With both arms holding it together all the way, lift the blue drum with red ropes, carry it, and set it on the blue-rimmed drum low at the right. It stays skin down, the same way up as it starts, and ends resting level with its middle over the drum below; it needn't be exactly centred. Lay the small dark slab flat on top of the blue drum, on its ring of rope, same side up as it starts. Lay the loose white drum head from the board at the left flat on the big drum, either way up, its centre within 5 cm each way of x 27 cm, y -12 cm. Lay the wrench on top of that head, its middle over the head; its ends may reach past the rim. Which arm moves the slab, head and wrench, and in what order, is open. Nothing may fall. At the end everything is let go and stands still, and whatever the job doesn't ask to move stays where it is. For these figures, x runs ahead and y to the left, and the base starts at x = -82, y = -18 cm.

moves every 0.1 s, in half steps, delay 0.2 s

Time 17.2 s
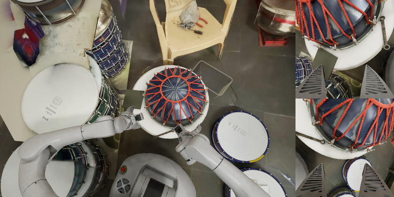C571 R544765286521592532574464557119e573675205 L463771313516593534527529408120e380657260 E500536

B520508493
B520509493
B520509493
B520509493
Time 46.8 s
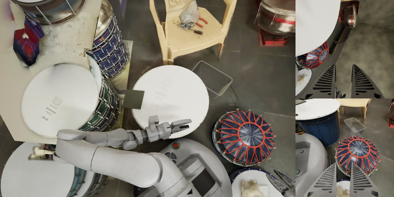C571 R648775231477579556592499539041e629656124 L538744297594523526513408536050e422647270 E500536

L468512529503486502500e493506483
L384548592507452505500e482524449
L280590637509418508500e477546411
L218606615511406515500e482560390
L228598552511416520500e492560392
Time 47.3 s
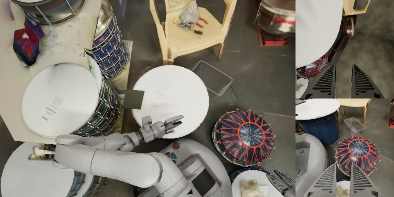C571 R648775231477579556592499539041e629656124 L522751308586524546507407536050e421650264 E500536

L315566508507444515500e501544425
L421526498504476508500e501522467
L481504503502494501500
L495500504
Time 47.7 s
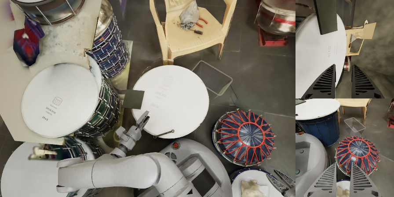C571 R648775231477579556592499539041e629656124 L477767316552528581500406533050e419659247 E500536

hold
hold
L479506520503492502500e502514490
L429524556513472506500e513548468
L373548584520450509500e531588446
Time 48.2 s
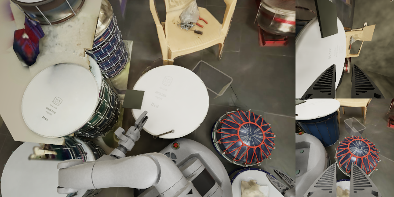C571 R648775231477579556592499539041e629656124 L475767318549527583499405532050e420663244 E500536

L343570575519436511500e553618435
L348590536511430508500e571624437
L385596493505438503500e576610451
L440572478500460500500e558574470
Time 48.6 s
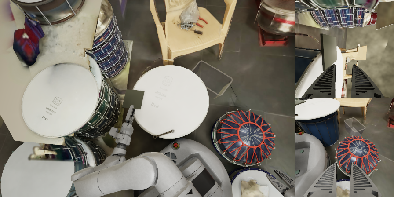C571 R648775231477579556592499539041e629656124 L448778330516520597497402521050e426676236 E500536

L480534486498484499500e526532487
L495508497
hold
hold
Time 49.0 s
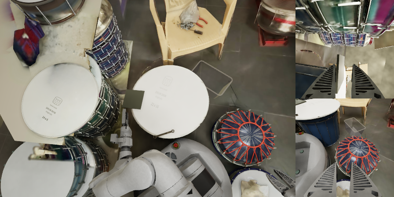C571 R648775231477579556592499539041e629656124 L437789327493519598493402519050e435689231 E500536

hold
L499508509500500500493
L501514520500500500493
L504518525
L504518525
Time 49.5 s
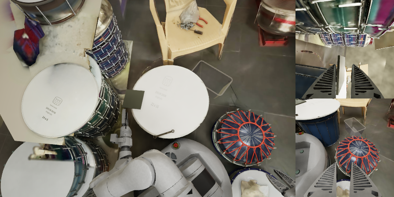C571 R648775231477579556592499539041e629656124 L436790328493520598494402519045e436690231 E500536

L502518526
L503518524e519522508
L502512526501500498494e515518506
L504510525501500498494
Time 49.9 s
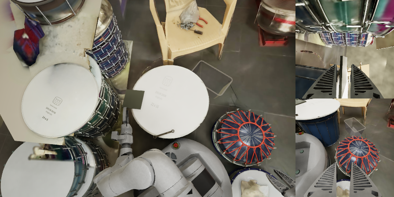C571 R648775231477579556592499539041e629656124 L436794334493519598494402519043e438694235 E500536

L504506529
L504506532
L503506531
L500504532
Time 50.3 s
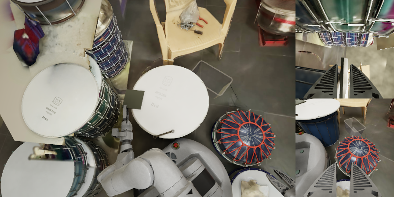C571 R648775231477579556592499539041e629656124 L436796338493519598494402519037e440697238 E500536

L497504532
L498502523
L499500512500500500492
L499500504498500499492
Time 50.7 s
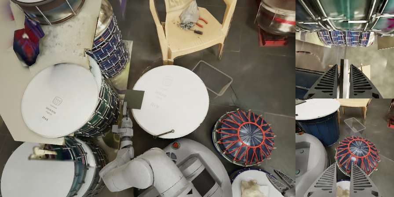C571 R648775231477579556592499539041e629656124 L436797343493519598494402519037e441698241 E500536

hold
L496498499
L496498499
L494498501
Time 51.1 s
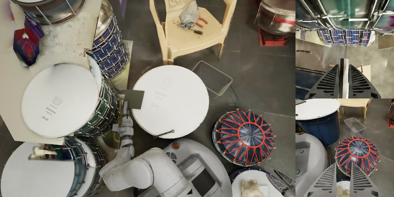C571 R648775231477579556592499539041e629656124 L437797344494520598493402519028e441698241 E500536

L496500499502498501472
L497500500502498501472
L503504500500500500489
L502506497498500499489
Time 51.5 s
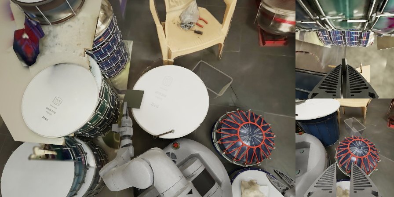C571 R648775232477579556592499540041e629656124 L436796345493518598494402518012e441698241 E500536

L502506497498500499489
L502494497
L502482497
L516442491
L527404489
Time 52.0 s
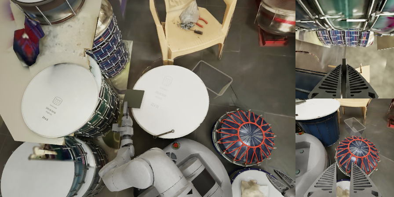C571 R648775232477579556592499540041e629656124 L437795345493519598493402518011e440696240 E500536

L546396483
L558402480
L537442485
L509480491
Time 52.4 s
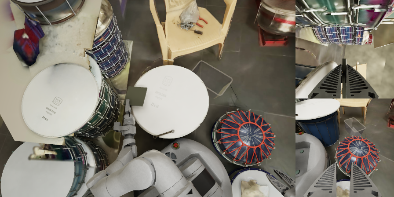C571 R648775232477579556592499540041e629656124 L445778344493519598493402519011e433686231 E500536

L501498496
L504498498
L504498498
hold
